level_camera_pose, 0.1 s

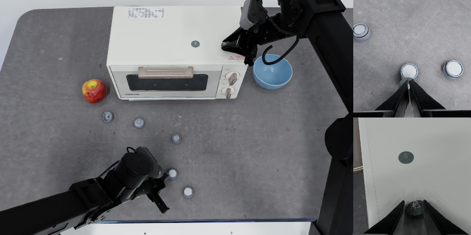R 126 566 484, -73 65 21, 29 1 96, 22. L -39 733 187, 54 75 39, 59 0 -81, 3. Camera 779, -1 90 44, 100 1 0
R532641371427565521529501596022 L490683297554575539559500419003

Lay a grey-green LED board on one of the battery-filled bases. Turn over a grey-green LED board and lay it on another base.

R532641371427565521529501596018 L494684299554574539559500419000
